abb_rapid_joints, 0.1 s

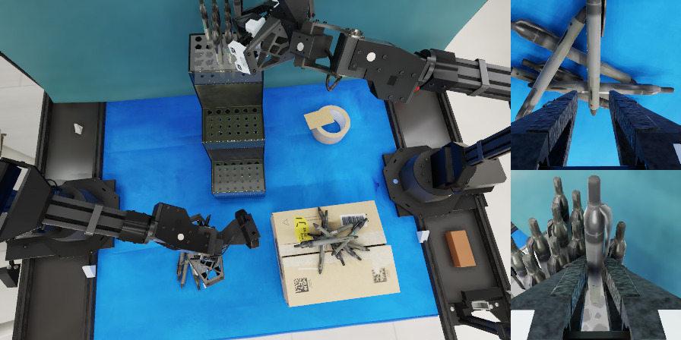R joints -13 -3 -6 -52 44 56, 229 2 406, 70 63 -34, 67 -75 -1, 8. L joints -18 14 19 -8 68 -31, -130 149 68, -7 21 -98, -96 -30 0, 22. Camera -146 18 779, 29 -3 -96, -11 -99 0
T_ROB_R: MoveAbsJ [-13.1,-2.8,-5.7,-52.2,43.9,55.9], vmax, fine, tool0;
T_ROB_R: g_MoveTo 8.1;
T_ROB_L: MoveAbsJ [-18.0,13.9,18.9,-8.1,67.5,-31.0], vmax, fine, tool0;
T_ROB_L: g_MoveTo 21.6;

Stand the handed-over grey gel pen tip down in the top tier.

T_ROB_R: MoveAbsJ [-13.1,-3.2,-5.4,-52.0,44.0,55.9], vmax, fine, tool0;
T_ROB_R: g_MoveTo 0.0;
T_ROB_L: MoveAbsJ [-18.0,13.9,18.9,-8.1,67.4,-31.0], vmax, fine, tool0;
T_ROB_L: g_MoveTo 22.7;
